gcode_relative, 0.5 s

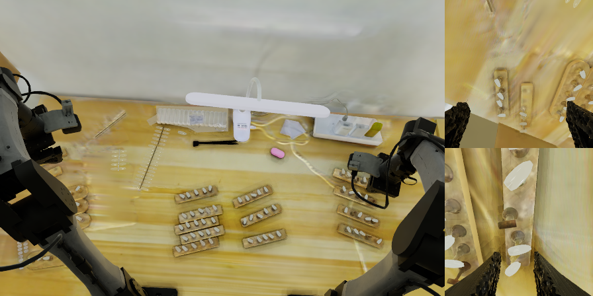R 319 -374 19, -2 2 -100, 94 -34 -2, 34. L 354 471 109, 0 -1 -100, -86 -50 0, 93. Camera 52 34 854, 39 1 -92, 5 -100 1

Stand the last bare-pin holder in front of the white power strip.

T1 G91 G1 X-21.5 Y4.7 Z51.3 A0.2 B0.0 C0.2 S75.9
T2 G91 G1 X0.0 Y0.0 Z0.0 A0.0 B0.0 C0.0 S93.8
